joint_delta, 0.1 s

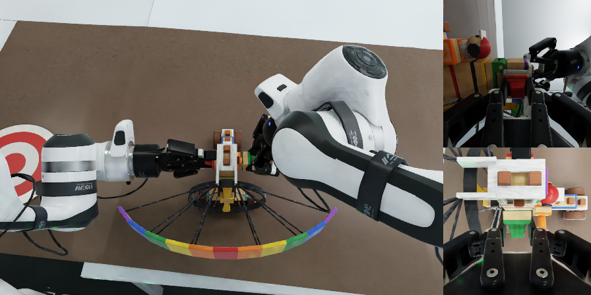R joints 23 -16 18 -136 30 134 -70, 345 -17 186, -2 39 -92, 100 9 1, 31. L joints -29 -14 6 -162 -111 104 61, 341 71 185, 12 -99 0, -1 0 100, 31. Camera -7 8 859, 49 6 -87, 10 -99 -1

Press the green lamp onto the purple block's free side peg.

R500506503506498502503469 L500500500500500500500470
